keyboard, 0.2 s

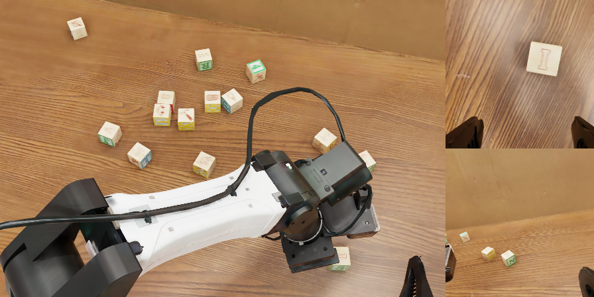R 288 624 182, 10 2 99, 97 21 -10, 98. L 139 736 265, 32 94 9, 16 5 -99, 58. Camera 819, 0 87 50, 100 0 0

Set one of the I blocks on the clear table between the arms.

L> d9 f4 s1 k1 e2 j2 x1
